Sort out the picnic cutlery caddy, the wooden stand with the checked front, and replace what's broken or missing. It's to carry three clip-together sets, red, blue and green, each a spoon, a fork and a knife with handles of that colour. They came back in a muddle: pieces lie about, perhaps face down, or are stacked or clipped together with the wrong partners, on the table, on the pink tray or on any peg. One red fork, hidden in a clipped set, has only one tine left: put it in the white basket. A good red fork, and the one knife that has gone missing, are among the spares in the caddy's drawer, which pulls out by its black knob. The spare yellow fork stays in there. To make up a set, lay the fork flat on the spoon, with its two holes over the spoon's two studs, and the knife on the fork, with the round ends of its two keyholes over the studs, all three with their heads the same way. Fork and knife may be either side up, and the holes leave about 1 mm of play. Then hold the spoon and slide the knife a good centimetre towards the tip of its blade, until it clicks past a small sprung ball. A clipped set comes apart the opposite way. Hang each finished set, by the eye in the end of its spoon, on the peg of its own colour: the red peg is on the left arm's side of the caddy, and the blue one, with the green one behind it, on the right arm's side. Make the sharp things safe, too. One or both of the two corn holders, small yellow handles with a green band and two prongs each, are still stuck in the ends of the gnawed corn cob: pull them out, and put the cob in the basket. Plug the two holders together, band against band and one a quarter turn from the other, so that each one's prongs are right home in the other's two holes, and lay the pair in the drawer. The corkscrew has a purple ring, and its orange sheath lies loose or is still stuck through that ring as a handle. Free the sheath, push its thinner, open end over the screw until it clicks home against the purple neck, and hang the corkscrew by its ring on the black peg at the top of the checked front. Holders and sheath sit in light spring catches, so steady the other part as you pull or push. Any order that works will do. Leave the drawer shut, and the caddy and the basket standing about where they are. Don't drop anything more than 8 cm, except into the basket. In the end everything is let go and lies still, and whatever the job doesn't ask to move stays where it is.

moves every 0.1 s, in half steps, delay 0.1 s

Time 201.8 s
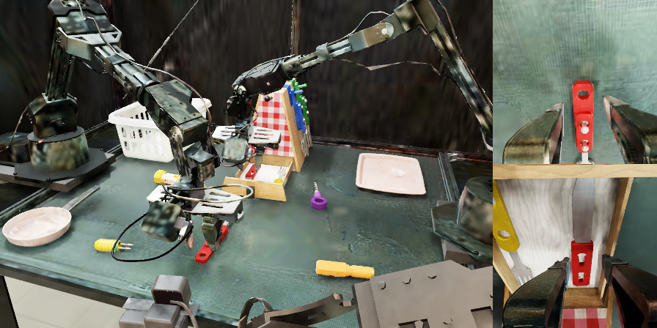C523 R502599478507598521403501525029 L480600399499600508406496534035

R505520505 L502516500
R509522506 L501518502
R509522506 L501518502
R509516504 L501512502
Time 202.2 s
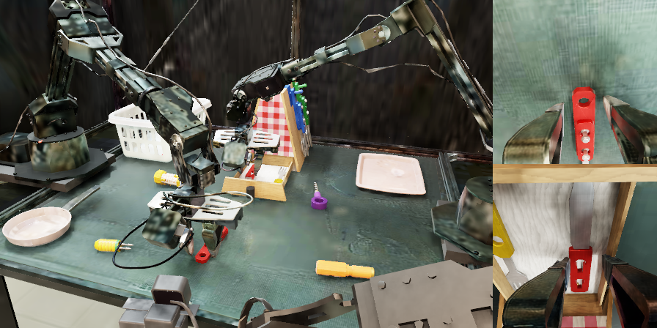C523 R502601479506598521403501525029 L480603399499600508406496534036

R506514500 L501504502
R506512500
R506512500
R507512498
R504512499
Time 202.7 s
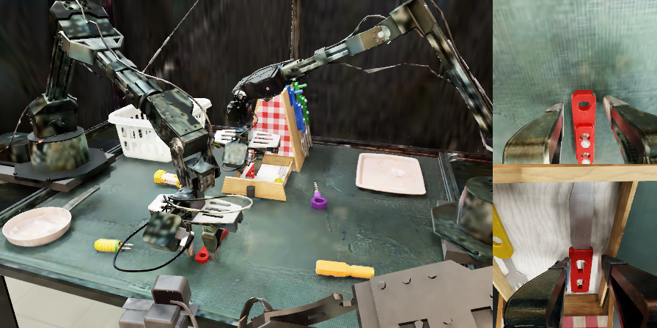C523 R503602480506597521403501525028 L480604400499600508406496534036

R504508499
R502506499
R500504498
hold
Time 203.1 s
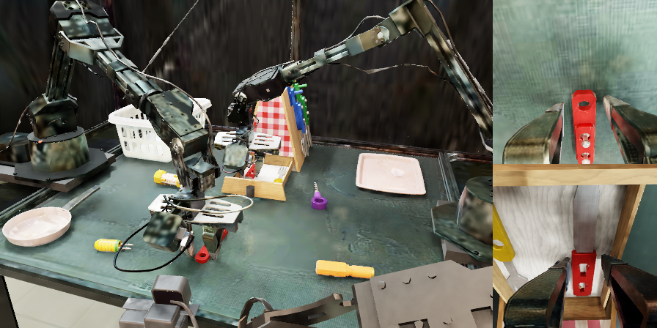C523 R503603480507597521403501526028 L481604400499600508406497534036

hold
hold
hold
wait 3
R500500498500500500471 L502500499500500500464
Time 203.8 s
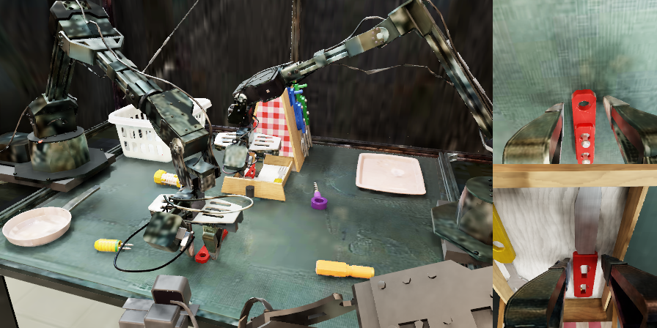C523 R503603480507598521403502526028 L481604400499600508406497534036

R500498500500500500471 L500500498500500500464
R502498500500500500479 L500500500500500500479
R502498500500500500479 L500500500500500500479
R500498500500500500479 L500500500500500500479
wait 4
R500454502
R501410504
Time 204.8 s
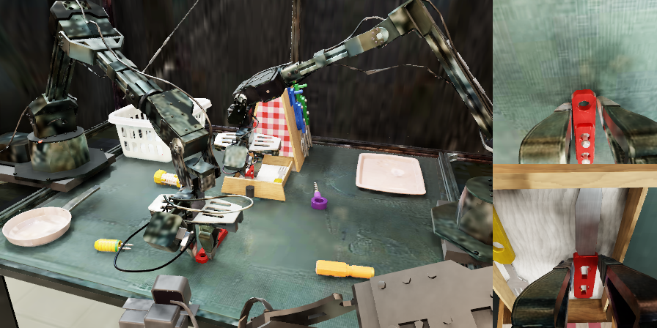C523 R504603479508598520404503526021 L481604400499600508406497534022

R489396477497506503490
R475400452496514509490
R469430428491520510490
R466450415487522509490
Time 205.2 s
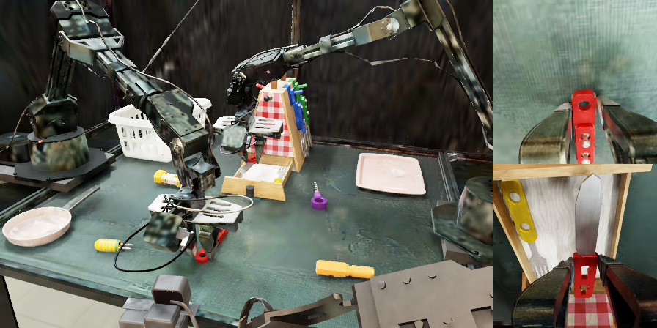C523 R504592475510598516406504533021 L481604400499600508406497534022

R473462435489518510490
R474464440489520510490
R473464435489524512490
R473466444491518510490
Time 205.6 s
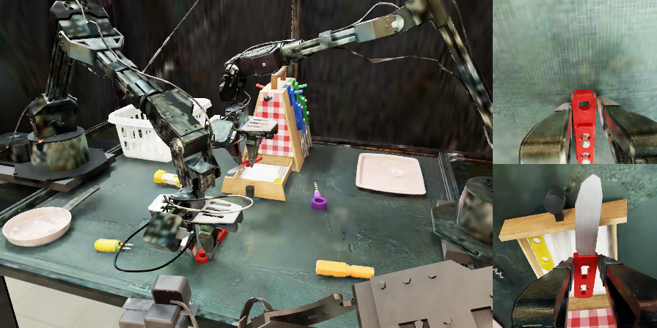C523 R501589462509599506411505545021 L481604400499600508406497534022

R471464435491518510490
R471464429489522512490
R473466442489518512490
R482470466498556510490
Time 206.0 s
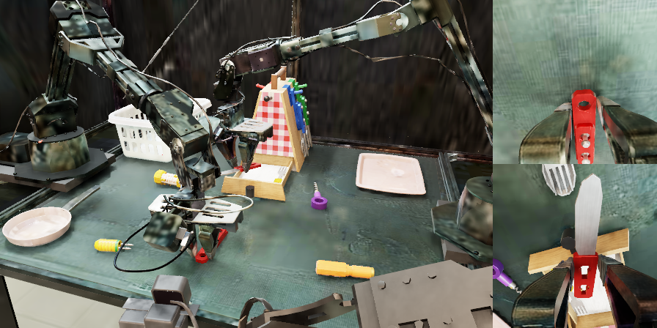C523 R498587450506600498418506556021 L481604400499600508406497534022

R488476489505598505490
R490476499507620504490
R489478501509624504490
R489480501509624504490
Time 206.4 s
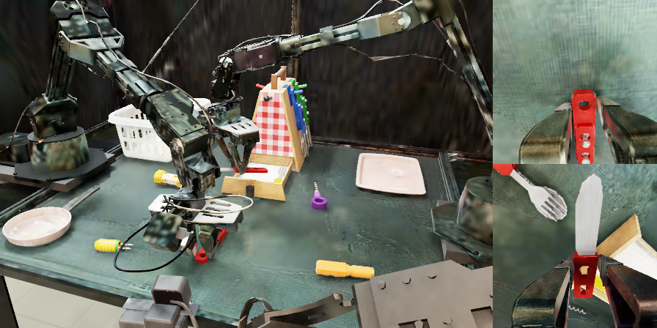C523 R497585446504600497476504597021 L481604400499600508406497534022

R491484504507624504490
R490482506507624504490
R488482505509624504490
R492482508509626504490
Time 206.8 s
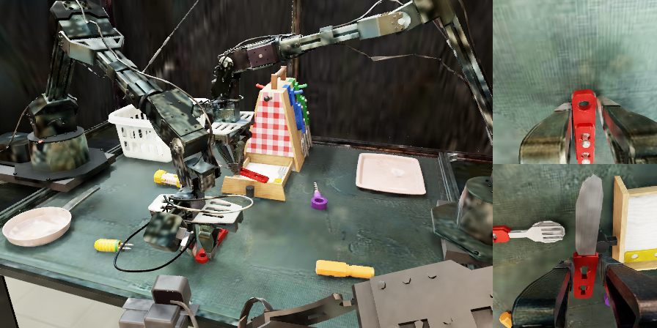C523 R496585444503600498546501589021 L481604400499600508406497534022

R492482508509626504490
R493484511509626504490
R496482509509626504490
R488490481501588504490
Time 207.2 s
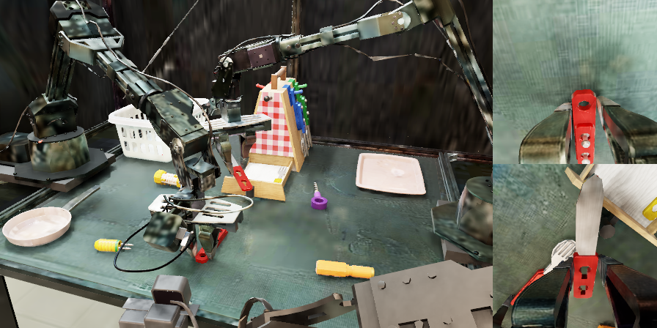C523 R494586444503600500596497526021 L481604400499600508406497534022

R483498452492550508490
R477504436487528509490
R474506423487522511490
R473508419487524511490
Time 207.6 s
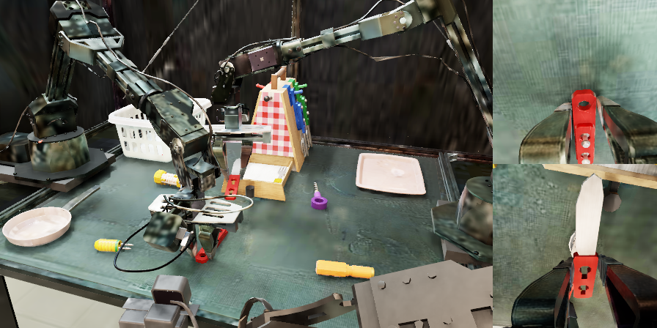C523 R492588437501600493600498490021 L481604400499600508406497534022

R474508423487524511490
R477506428487522509490
R477502436489520510490
R479498445491516510490
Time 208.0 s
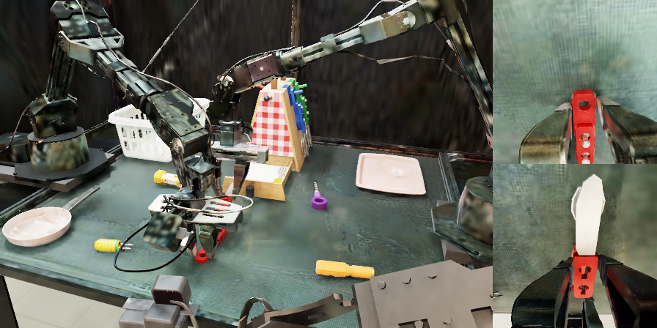C523 R488592424496599484597500475021 L481604400499600508406497534022

R483498454494514509490
R486494466496510507490
R491498479497506505490
R492502490
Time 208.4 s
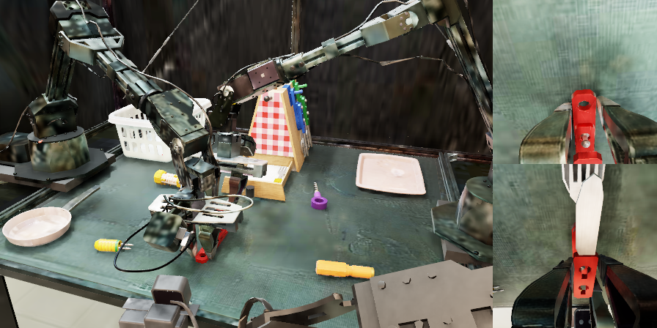C523 R486595417492598480594501467021 L481604400499600508406497534022

R494504499
R496508499
R496512499
R496516499
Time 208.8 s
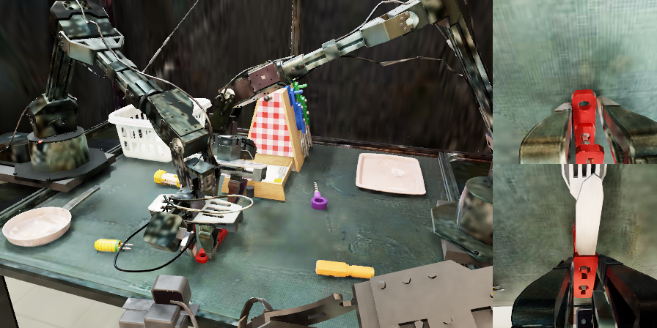C523 R486596416490597479594502466021 L481604400499600508406497534022

R498516500
R498512500
R498506500
hold
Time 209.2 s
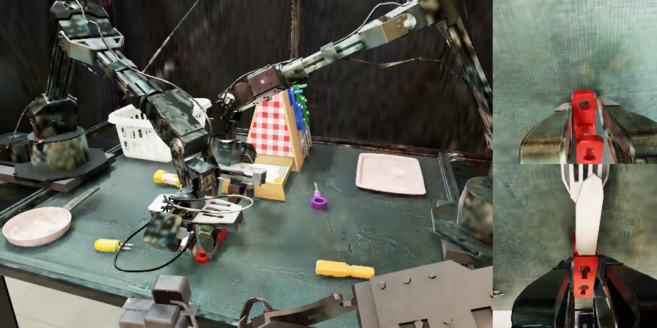C523 R486598416490597479594502465021 L481604400499600508406497534022

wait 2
R499506504501494502490
R500510508500492502490
R502510509
R500506506
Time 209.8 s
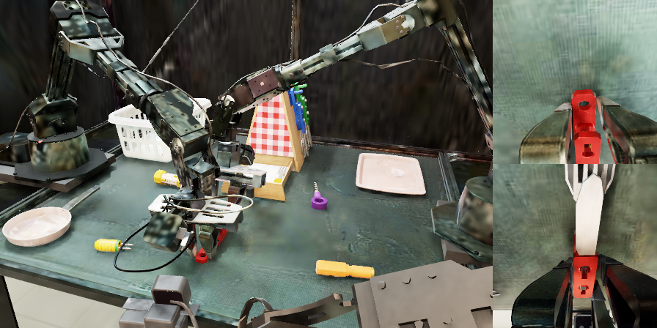C523 R486599416490597479595503469021 L481604400499600508406497534022

R500502506
R500500506
R500500506
R500500506
R501500504
hold
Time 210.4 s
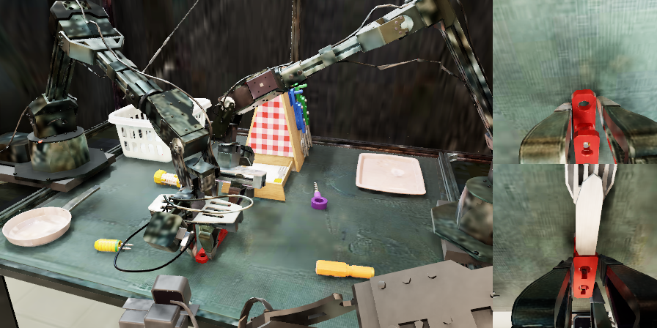C523 R486599416490597479595503469021 L481604400499600508406497534022

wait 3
R502506500
R502512499499500498490
R502510499
R502510500
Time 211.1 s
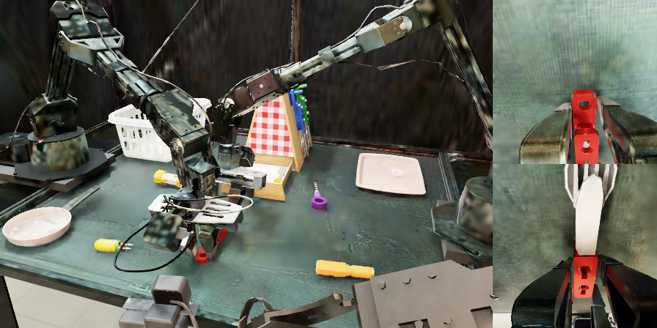C523 R486600417491597478595502469021 L481604400499600508406497534022

R502512500
R500512500
R500510502
R500506500
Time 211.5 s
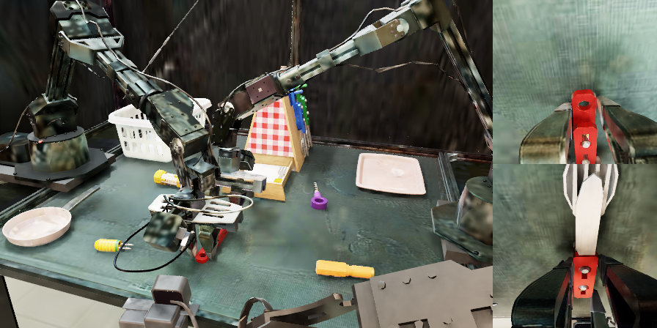C523 R486602417491597478595502469021 L481604400499600508406497534022

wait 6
R501500502
R501500504
R502498507
R502498509
R504494516
R506490524
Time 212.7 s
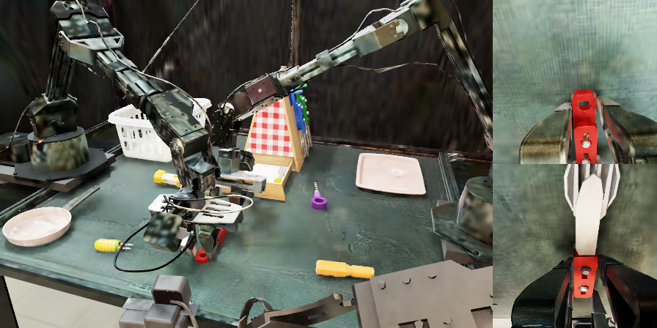C523 R486602417491597478595502469021 L481604400499600508406497534022

R509490529
R510490535
R511490540 L497500495
R511490540 L494500492
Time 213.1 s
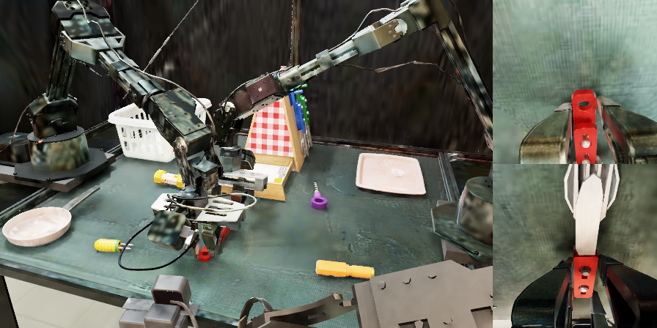C523 R487602419492597477596501470021 L482604401499600508406497533022

R509488537 L494500490
R505490530 L492500490
R504492524 L492500490
R501494519 L492500490
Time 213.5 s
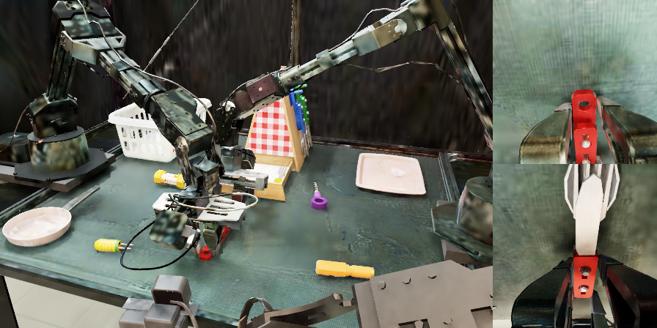C523 R487602419492597477596501471021 L482604402499600509406496533022

R500496515 L492500490
R499498510 L494500490
R499498510 L494500490
R501498513 L496498491
R503498513 L498500493
R503498513 L497500495
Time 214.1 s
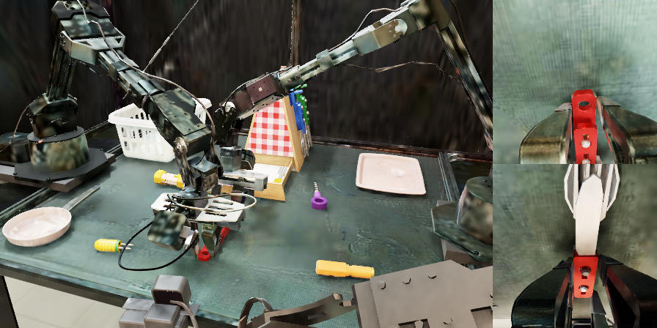C523 R487602419491597477595502470021 L481604401499600509406496533022

R502498515 L497500495
R502498515 L499500496
R503498513 L499500496
R503498511 L499500496
R503498513 L499500496
R503498511 L499500496
R503498511 L499500496
R501498513 L499500496
R503498511 L499500496
R503498511 L499500496
R503498511 L499500496
R503498511 L499500496
R499498504 L499500496
R498498500 L499500496
R497498497 L499500496
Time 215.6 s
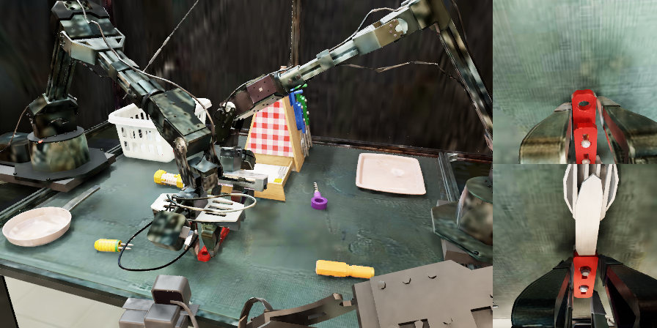C523 R487602419491597477595502470021 L481604401499600509406496533022

R496498491 L499500496
R493498486 L499500496
R492496483 L499500496
R493500486
